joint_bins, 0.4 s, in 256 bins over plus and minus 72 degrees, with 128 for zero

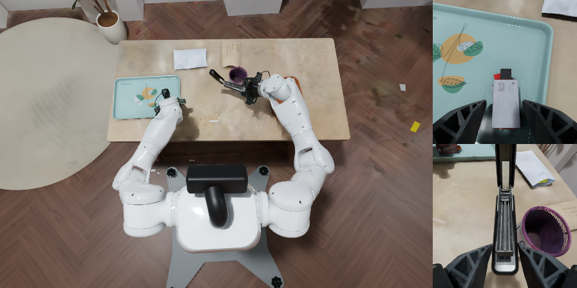R joints -50 -56 54 -78 -3 28 56, 565 -123 120, 43 52 -74, 90 -36 26, 29. L joints 66 -63 -58 -89 -82 38 66, 530 233 44, 55 19 -81, 33 -95 0, 41. Camera -39 -3 1189, 30 0 -95, -1 -100 -1

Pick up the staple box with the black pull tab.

118 125 129 143 139 112 136 57 128 128 128 128 128 128 128 72
